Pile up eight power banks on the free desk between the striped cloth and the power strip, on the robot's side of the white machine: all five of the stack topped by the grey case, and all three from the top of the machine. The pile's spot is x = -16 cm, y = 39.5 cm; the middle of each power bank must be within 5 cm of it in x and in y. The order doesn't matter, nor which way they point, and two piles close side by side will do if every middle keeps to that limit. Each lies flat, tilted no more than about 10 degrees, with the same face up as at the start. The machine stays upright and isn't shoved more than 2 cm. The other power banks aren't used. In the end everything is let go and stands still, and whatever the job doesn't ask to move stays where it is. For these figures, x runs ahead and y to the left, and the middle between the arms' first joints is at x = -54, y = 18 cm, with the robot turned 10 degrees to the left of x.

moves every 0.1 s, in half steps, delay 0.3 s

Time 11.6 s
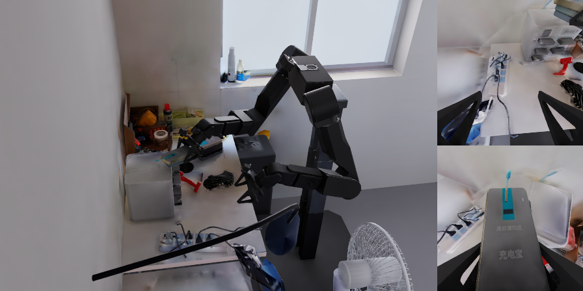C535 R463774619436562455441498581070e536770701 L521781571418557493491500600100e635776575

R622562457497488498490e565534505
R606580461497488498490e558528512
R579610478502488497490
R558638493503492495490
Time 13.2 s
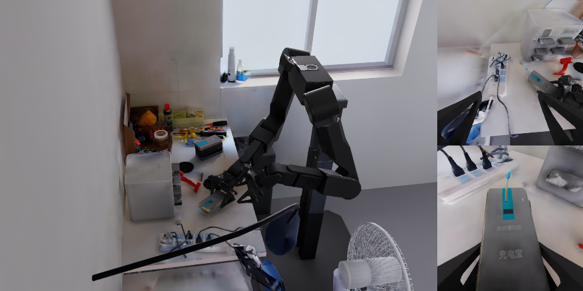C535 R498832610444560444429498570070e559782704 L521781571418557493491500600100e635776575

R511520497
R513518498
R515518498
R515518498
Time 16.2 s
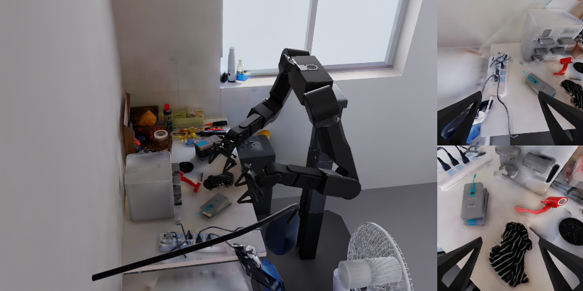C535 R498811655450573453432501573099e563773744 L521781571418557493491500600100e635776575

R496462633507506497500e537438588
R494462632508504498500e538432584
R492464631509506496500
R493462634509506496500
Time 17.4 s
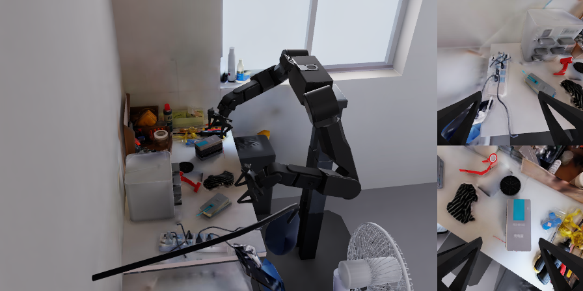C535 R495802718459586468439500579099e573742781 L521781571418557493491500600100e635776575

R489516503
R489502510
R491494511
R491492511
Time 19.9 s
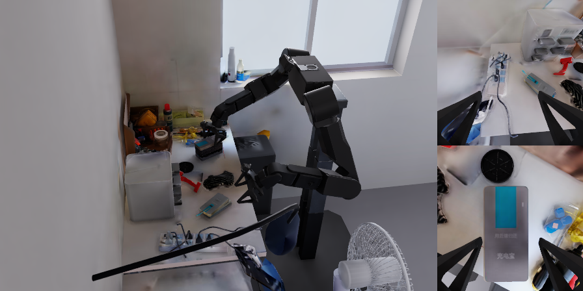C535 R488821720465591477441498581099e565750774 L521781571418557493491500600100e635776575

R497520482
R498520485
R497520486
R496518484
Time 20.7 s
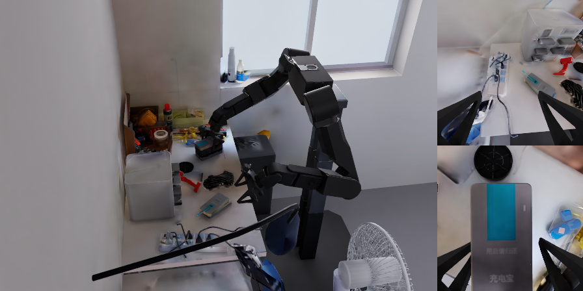C535 R486826719465591477442498581099e563753771 L521781571418557493491500600100e635776575

R503504488
R502502489
R501502494
hold
hold
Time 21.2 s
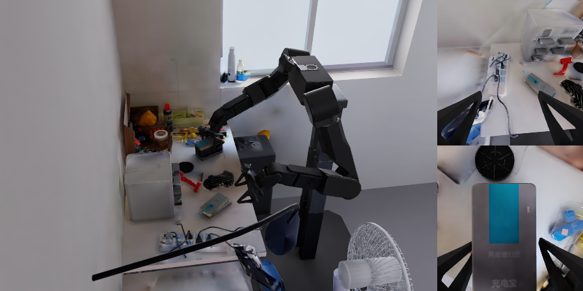C535 R486826718465591476441499581099e563753770 L521781571418557493491500600100e635776575

R501500498500500500460
R498500499500500500460
R500500500500500500460
R499500502500500500460
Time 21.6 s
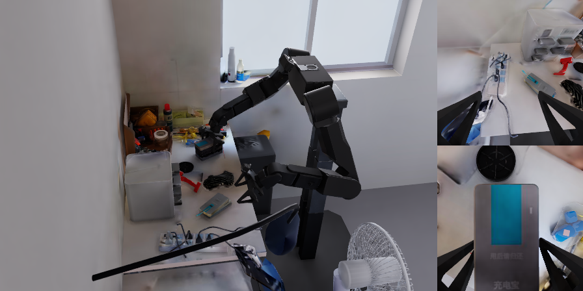C535 R487827717465591476441499581092e563754770 L521781571418557493491500600100e635776575

R499498502500500500460
R499498502500500500460
R499476502
R499454502
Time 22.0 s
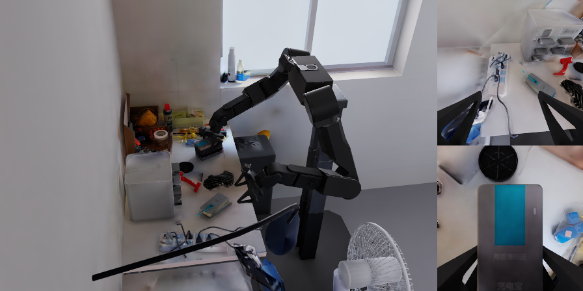C535 R487827717466591475440499580067e563754770 L521781571418557493491500600100e635776575

R498436496
R493420496499498506490
R491436492496498507490
R492460486495496509490
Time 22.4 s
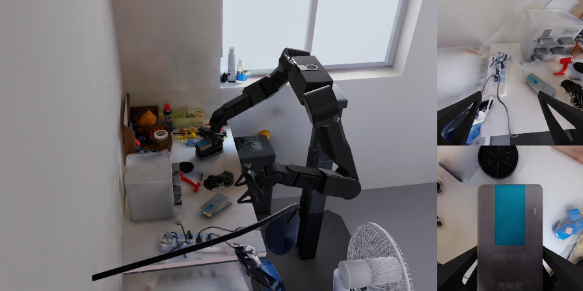C535 R488825717469592477441500581067e563753771 L521781571418557493491500600100e635776575

R496478488497498505490
R496480491497498505490
R497480489497496505490
R497480489497496505490
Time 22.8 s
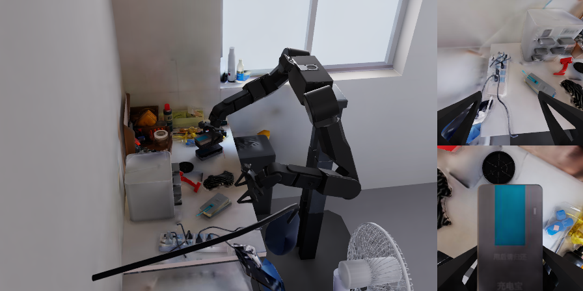C535 R487818718468592477441500581067e563750773 L521781571418557493491500600100e635776575

R499486495
R497492501
hold
hold
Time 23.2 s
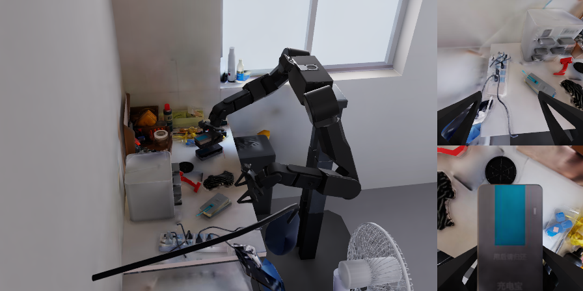C535 R487817716466591476441500581067e563750773 L521781571418557493491500600100e635776575

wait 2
R503500483
R505500468
R509500431498496499490
R514502401497492498490
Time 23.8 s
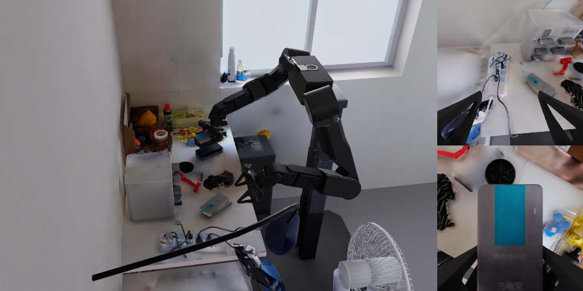C535 R487816717466591476441499581067e563750773 L521781571418557493491500600100e635776575

R514498366495488501490
R508490353493488503490
R506484349493490503490
R505484350496490502490
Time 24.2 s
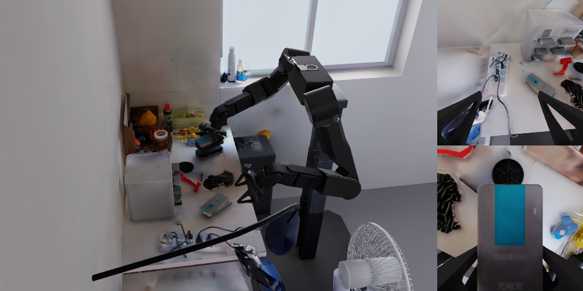C535 R489817708467592478440498580067e562755768 L521781571418557493491500600100e635776575

R509488351495490501490
R506488352495490501490e470550400
R510490354496490502490e471546393
R510496354496492500490
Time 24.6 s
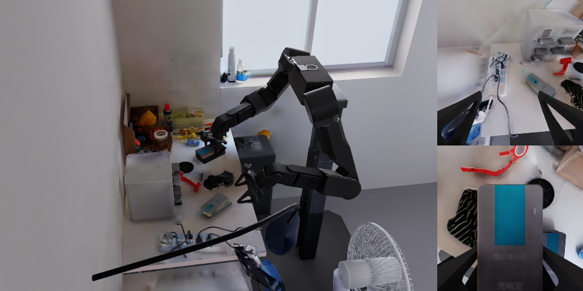C535 R491817683468592476437498578067e557765754 L521781571418557493491500600100e635776575

R509500363501492498490
R508502364500492500490
R510502361498492499490
R510502361501492498490
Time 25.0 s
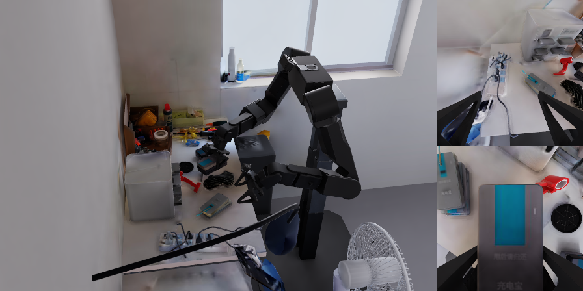C535 R494815657468591472433499574067e552773735 L521781571418557493491500600100e635776575

R509502363503492499490
R510500365502492501490
R509504381500492500490
R509510398503494499490
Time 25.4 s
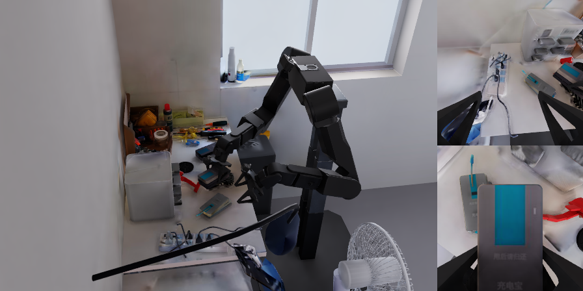C535 R496815632469591471430500572067e548776716 L521781571418557493491500600100e635776575

R503524429504496500490
R502534447
R502540471
R502536482
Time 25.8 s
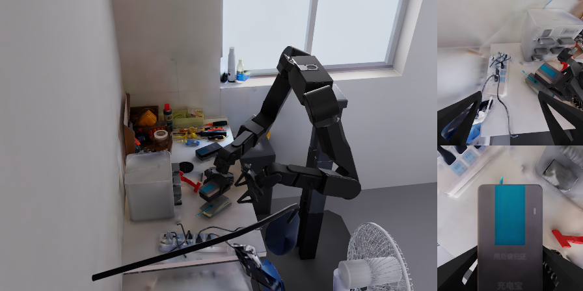C535 R498816612470590469428500570067e545776699 L521781571418557493491500600100e635776575

R501524487e481486486
R503516483e480486487
R497510486503494502490
R491510495
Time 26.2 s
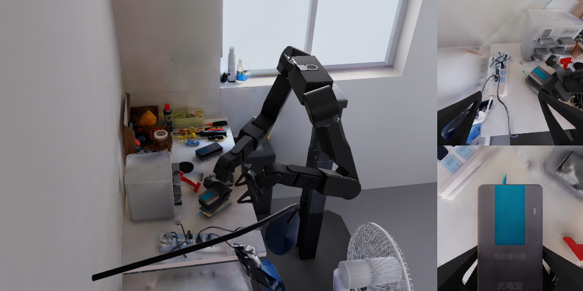C535 R498824608471591470429500570067e545775694 L521781571418557493491500600100e635776575

R494504494
R496504495
R499504495
R499504495
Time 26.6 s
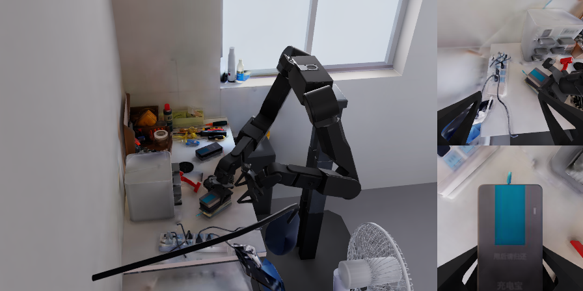C535 R499825607471590469427500569067e543774693 L521781571418557493491500600100e635776575

R499504495
R499504495
R500502496
R504502498
R504502498
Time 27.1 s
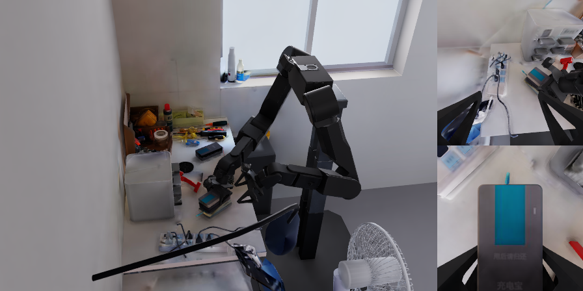C535 R498825607470590469428500569067e543773693 L521781571418557493491500600100e635776575

R504502498
R504502498
R504502498
R503502499
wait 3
R502502501500500500534
R502500501500500500534
R502486501500500500530
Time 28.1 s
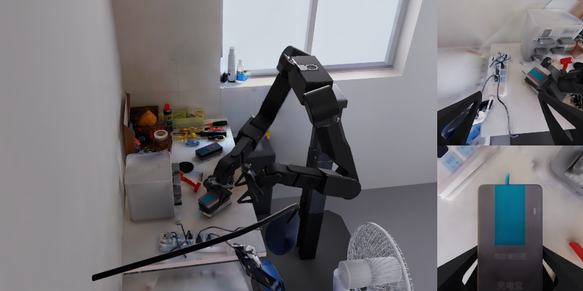C535 R498825606470591469427500569067e542773692 L521781571418557493491500600100e635776575

R502470501500500500510
R498436499
R493406496497500505500e472484516
R485398498494500510500e467480520
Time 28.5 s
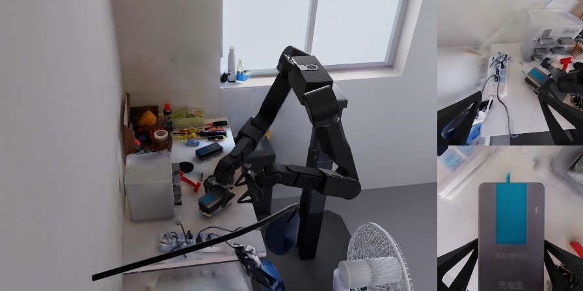C535 R498825606472591470427500568099e542773692 L521781571418557493491500600100e635776575

R482410510494498510500
R492446540496502507500
R495468558496502507500
R494484590495504509500
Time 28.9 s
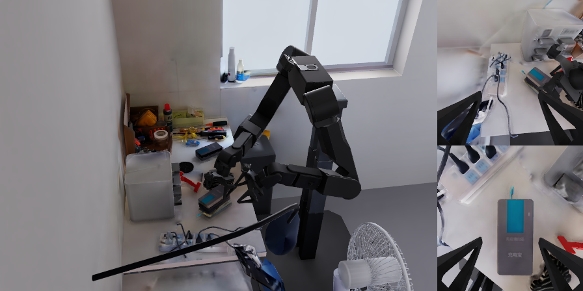C535 R499811605472591470427500568099e538771694 L521781571418557493491500600100e635776575

R502498611493506507500
R508506629492508505500
R507502633491508506500e540504634
R504492631490506508500e544494632
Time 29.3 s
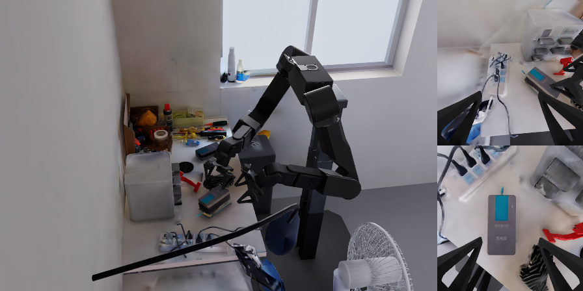C535 R498805617468589468427498569099e538771705 L521781571418557493491500600100e635776575

R506492632492506509500
R506494632492508509500
R510498633493506507500
R506496635495506509500
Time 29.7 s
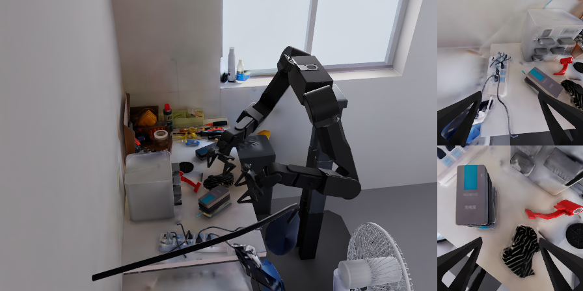C535 R498808642463586466431499572099e546772729 L521781571418557493491500600100e635776575

R504496636495508509500
R507496633495506509500
R506496635498506508500
R505496637498506508500e569438591
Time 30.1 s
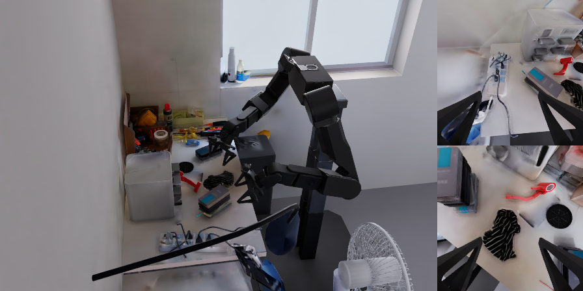C535 R499809666458583463434499575099e556766752 L521781571418557493491500600100e635776575

R504496636496508510500e567434583
R506502635496510507500
R506506640501506505500
R498510637504508505500
